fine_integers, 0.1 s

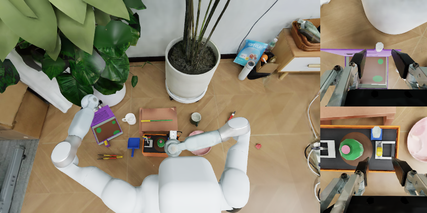R 320 -11 261, 29 -1 -96, -7 -100 -1, 41. L 631 527 301, 38 19 -91, 43 -90 0, 45. Camera 44 59 1506, 41 0 -91, -5 -100 -2
32036,-1065,26096,-31010,1183,-4660,4078,63057,52725,30112,-29005,-6585,-6373,4528

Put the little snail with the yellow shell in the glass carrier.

31875,-884,25349,-31199,2392,-4290,4025,63092,52871,30201,-28983,-6624,-6425,4564
